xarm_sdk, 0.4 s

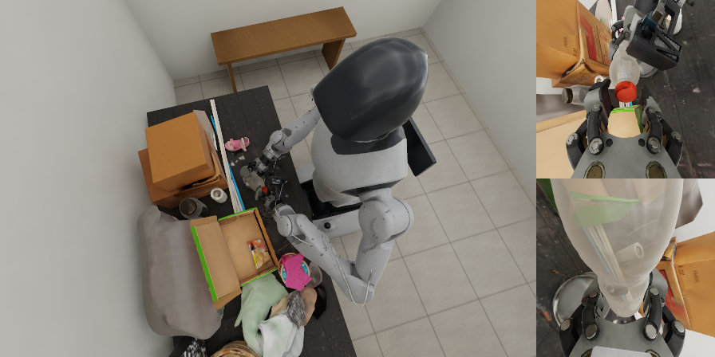R 382 -101 157, 80 46 -37, 56 -36 75, 65. L 331 -2 234, 28 -77 -57, -85 8 -53, 47. Camera 366 225 1170, -7 -29 -96, -97 26 0
right.set_servo_cartesian([382.2, -101.0, 157.4, 116.5, -33.2, 104.8])
right.set_gripper_position(458)
left.set_servo_cartesian([331.3, -2.0, 234.3, -137.4, -38.7, -125.4])
left.set_gripper_position(334)

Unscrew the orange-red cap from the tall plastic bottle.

right.set_servo_cartesian([382.0, -101.1, 156.9, 116.5, -33.2, 104.8])
right.set_gripper_position(175)
left.set_servo_cartesian([332.2, -2.2, 234.5, -137.6, -38.7, -125.3])
left.set_gripper_position(0)
